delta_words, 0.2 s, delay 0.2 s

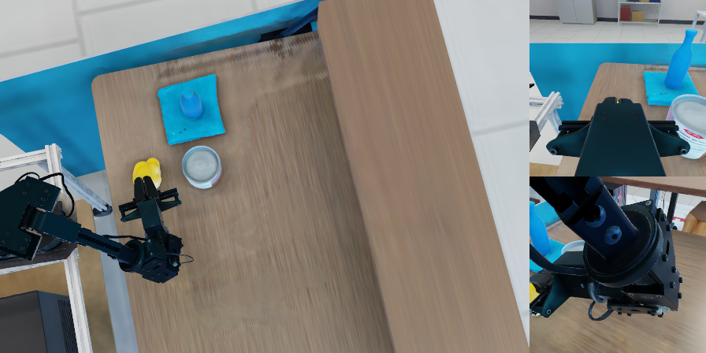R -197 1250 241, -28 31 91, 95 -1 30, 1. Camera 1318, 0 98 20, 100 0 0

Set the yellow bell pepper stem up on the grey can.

R right 1 down 3 near 16 tipaway 0 close 1
